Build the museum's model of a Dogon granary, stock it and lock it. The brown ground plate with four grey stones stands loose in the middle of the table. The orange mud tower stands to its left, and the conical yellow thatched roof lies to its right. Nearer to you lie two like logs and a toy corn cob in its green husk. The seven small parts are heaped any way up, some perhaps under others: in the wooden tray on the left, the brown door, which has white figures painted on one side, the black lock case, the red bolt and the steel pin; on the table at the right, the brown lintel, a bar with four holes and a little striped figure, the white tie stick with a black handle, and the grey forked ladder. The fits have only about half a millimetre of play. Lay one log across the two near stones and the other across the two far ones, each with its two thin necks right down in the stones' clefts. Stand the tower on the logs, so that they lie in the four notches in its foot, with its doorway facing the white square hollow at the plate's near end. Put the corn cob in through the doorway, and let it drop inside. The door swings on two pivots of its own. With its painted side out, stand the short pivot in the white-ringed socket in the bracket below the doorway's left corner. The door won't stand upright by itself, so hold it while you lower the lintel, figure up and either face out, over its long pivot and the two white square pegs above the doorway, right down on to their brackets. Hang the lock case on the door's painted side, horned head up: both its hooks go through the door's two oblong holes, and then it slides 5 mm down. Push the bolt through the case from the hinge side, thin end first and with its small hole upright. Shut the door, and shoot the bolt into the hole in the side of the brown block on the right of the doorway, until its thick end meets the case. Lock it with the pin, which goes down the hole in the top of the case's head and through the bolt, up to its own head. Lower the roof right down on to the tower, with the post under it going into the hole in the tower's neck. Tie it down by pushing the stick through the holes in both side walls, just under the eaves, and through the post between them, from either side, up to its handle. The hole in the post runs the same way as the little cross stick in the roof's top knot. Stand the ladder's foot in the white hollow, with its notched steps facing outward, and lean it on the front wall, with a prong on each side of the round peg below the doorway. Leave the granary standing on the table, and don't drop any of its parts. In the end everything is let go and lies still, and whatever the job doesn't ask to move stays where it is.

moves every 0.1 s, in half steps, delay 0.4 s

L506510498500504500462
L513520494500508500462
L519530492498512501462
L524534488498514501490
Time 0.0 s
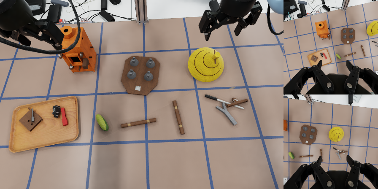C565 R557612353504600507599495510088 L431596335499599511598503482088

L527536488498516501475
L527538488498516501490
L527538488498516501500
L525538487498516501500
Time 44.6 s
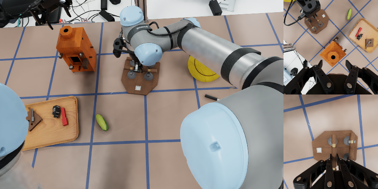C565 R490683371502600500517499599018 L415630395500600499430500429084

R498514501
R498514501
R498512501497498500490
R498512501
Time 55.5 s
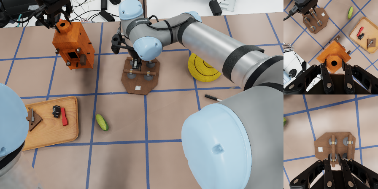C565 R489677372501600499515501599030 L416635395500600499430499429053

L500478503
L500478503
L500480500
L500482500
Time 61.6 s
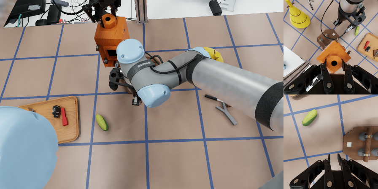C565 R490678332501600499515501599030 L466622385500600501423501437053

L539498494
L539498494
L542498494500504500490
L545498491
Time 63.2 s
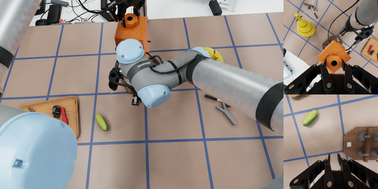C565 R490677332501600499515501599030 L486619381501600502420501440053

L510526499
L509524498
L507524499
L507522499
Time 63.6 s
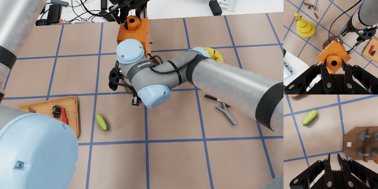C565 R490677332501600499515501599030 L487622381501600502420501440053

L507520499498502501490
L506518501
L504518499
L504518499
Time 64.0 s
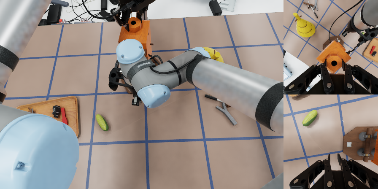C565 R490677332501600499515501599030 L488624381501600502420501440053

L504516499
L504516499
L503516500
L503516500
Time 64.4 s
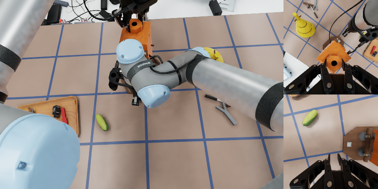C565 R490677332501600499515501599030 L489625381500600501419501441053

L503516500
L503516500
L504516499
L504516499
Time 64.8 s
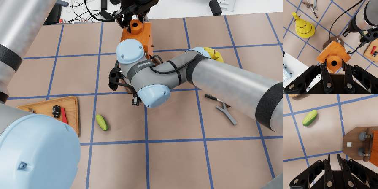C565 R490677332501600499515501599030 L490626381500600501419501441053

L504514499
L502512499
L500512500
L500510500
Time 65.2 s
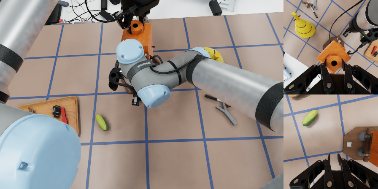C565 R490677332501600499515501599030 L490627381500600501419501441053

L500508500
L500506500
hold
hold
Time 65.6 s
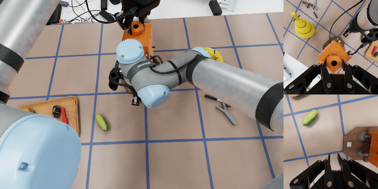C565 R490677332501600499515501599030 L490628381500600501419501441053

hold
hold
hold
L503500503
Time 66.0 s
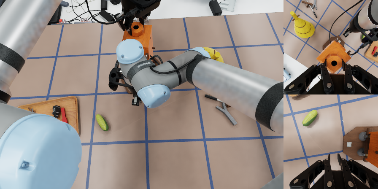C565 R490677332501600499515501599030 L490629381500600501419501441053

L504500505
L506500508
L506500510
L505500509
L502502506
L503504503
L501506502
L501508502
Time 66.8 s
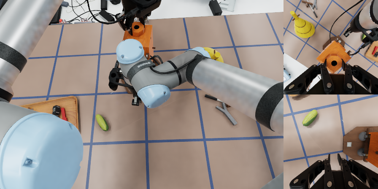C565 R490677332501600499515501599030 L491629381500600501419500441053

L501508502
L500510500
L500508500
L500508500
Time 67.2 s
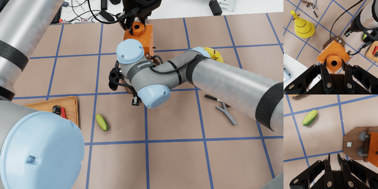C565 R490677332501600499515501599030 L491630382500600501419501441053

L500508500
L500508500
L500508500
L500508500
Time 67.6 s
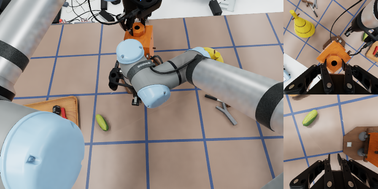C565 R490677332501600499515501599030 L491631382500600501419501441053

L500508500
L500506500
L500506500
hold
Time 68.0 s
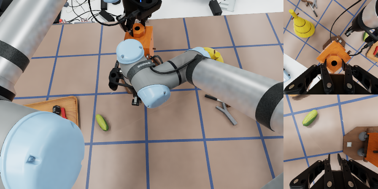C565 R490677332501600499515501599030 L491632382500600501419501441053

hold
hold
hold
hold
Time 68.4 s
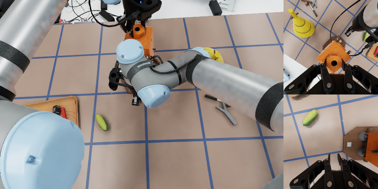C565 R490677332501600499515501599030 L491633382500600501419500441053

hold
hold
hold
hold
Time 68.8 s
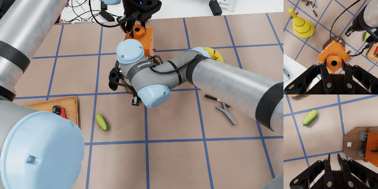C565 R490677332501600499515501599030 L491633382500600501419500441053

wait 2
L500498500497500500514
L500498500497500500512
L500498500497500500512
L500502500498500501512
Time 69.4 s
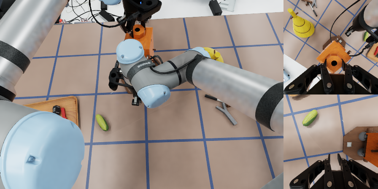C565 R490677332501600499515501599030 L491633382500600501419500441053

L498504501500500500512
L498506501
L498504501
L498504501
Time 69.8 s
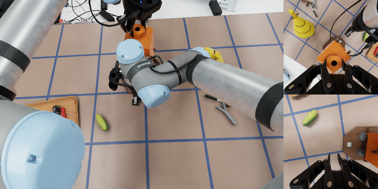C565 R490677332501600499515501599030 L491632382500600500419500441060

hold
hold
hold
hold
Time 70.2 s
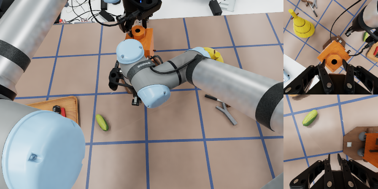C565 R490677332501600499515501599030 L491633382500600500419500441065

hold
hold
hold
hold
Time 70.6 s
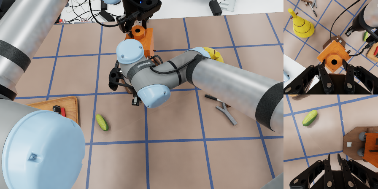C565 R490677332501600499515501599030 L491633382500600500419500441065

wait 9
L502472499
L502444499
L478426492497500500500
L456420485497498500500
L448442481494498499500
L444462479
L448482478496498498500
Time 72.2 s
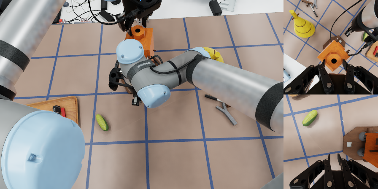C565 R490677332501600499515501599030 L491630382500600500419500441065

L451498479496498498500
L454508479496498498500
L454510479496498498500
L455512480496498498500
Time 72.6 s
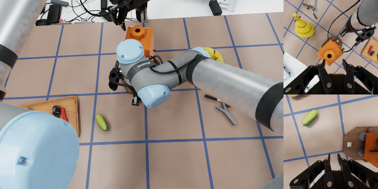C565 R490677332501600499515501599030 L486622380500600499420500441065

L458512481
L458514481496498498500
L459514479
L460516477494498499500
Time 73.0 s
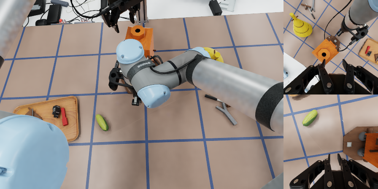C565 R490677332501600499515501599030 L480622378501600497420499440065

L460518477
L460518477494498499500
L460520477
L460520477496498498500
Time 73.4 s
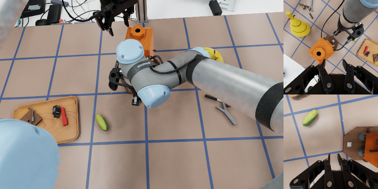C565 R490677332501600499515501599030 L475623376502600496421499439065

L462518477
L464520475496498498500
L465522474
L464522473496498498500
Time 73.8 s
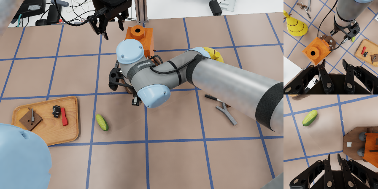C565 R490677332501600499515501599030 L470625373502600494421498439065

L466524471
L466524471496498498500
L466526471
L466526471495498497500
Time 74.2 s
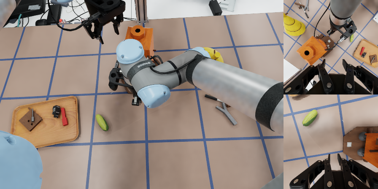C565 R490677332501600499515501599030 L466627370502600493421497438065

L467524473
L468526472
L470526473496498498500
L470528470496500498500
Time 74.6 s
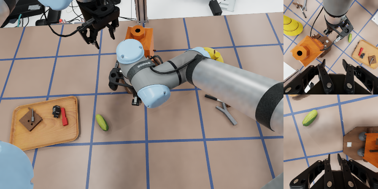C565 R490677332501600499515501599030 L462630367503600491422497438065

L470530470495500497500
L472530469
L472530469
L472530469496498498500
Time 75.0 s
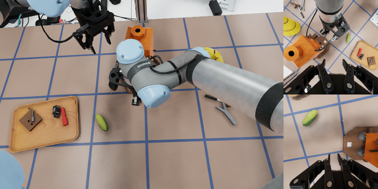C565 R490677332501600499515501599030 L458632363504599490422497437065

L473528471
L476530471496498498500
L476532471495500497500
L477532470
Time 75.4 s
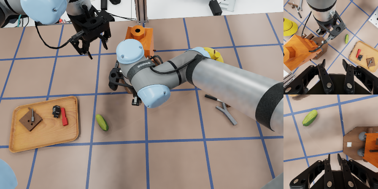C565 R490677332501600499515501599030 L454636360505599488422497437065

L477534470
L477534470496500495500
L477534467
L477536467496500495500
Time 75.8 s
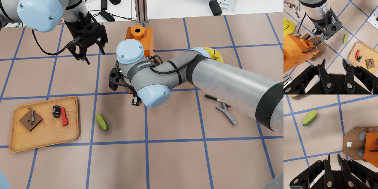C565 R490677332501600499515501599030 L451639357506599487423496437065

L480534470
L480534470
L483534470495500497500
L483536470
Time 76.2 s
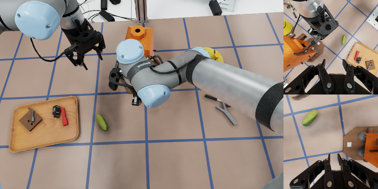C565 R490677332501600499515501599030 L448643353507599485422496437065

L483538467495500497500
L483538467
L483538467496500495500
L483538467
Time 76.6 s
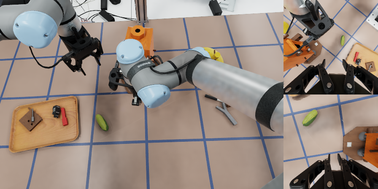C565 R490677332501600499515501599030 L446646349509598484422497437065

L486536470
L487536469496502495500
L488538471
L490538469495502497500
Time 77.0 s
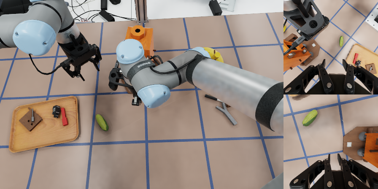C565 R490677332501600499515501599030 L444651346510598482422496437065

L490540469495502497500
L489540468495502497500
L489540468
L489540468496502495500
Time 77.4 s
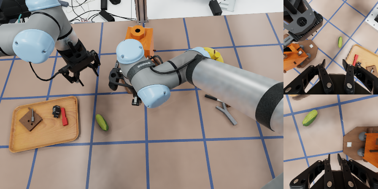C565 R490677332501600499515501599030 L442655342511598481422497437065

L490538469
L491540471
L494540471496502495500
L494542471496502495500
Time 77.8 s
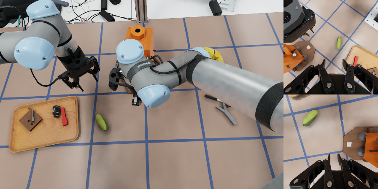C565 R490677332501600499515501599030 L441659339512597479422497438065

L496542470496502495500
L496542470496502495500
L494542468496502495500
L496542470496502495500
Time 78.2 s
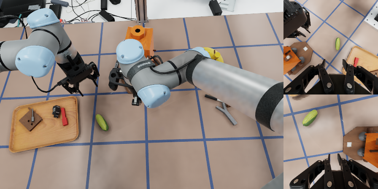C565 R490677332501600499515501599030 L440664335514597478421497439065

L496540470496502495500
L497538471
L499536474496502495500
L499534477
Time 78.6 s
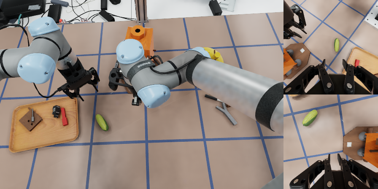C565 R490677332501600499515501599030 L439668332515596477421498439065

L500532479
L499532480497502497500
L500530482
L502528483
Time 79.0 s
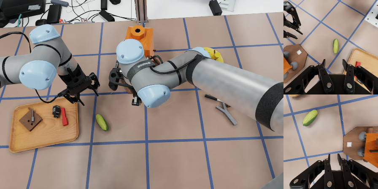C565 R490677332501600499515501599030 L439672329517595475420499440065

L500524484497502497500
L501522486
L500520487
L500520487
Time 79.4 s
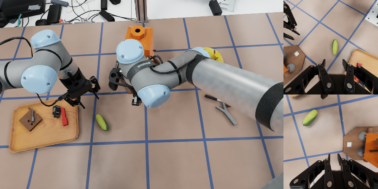C565 R490677332501600499515501599030 L439675327518595475420499441065

L501518489496500498500
L501518489
L499516490
L501514492
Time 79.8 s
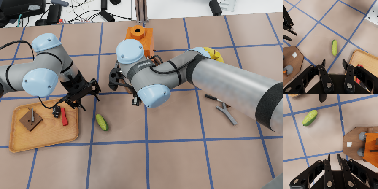C565 R490677332501600499515501599030 L439678325518595474419500441065

L501514492
L501514492499502498500
L501514492
L501512492
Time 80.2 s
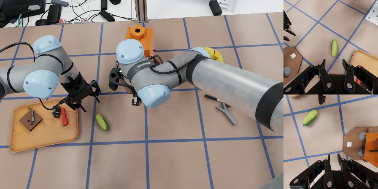C565 R490677332501600499515501599030 L439679324519595473419499441065

L499512493
L499512493
L499512493
L501512492
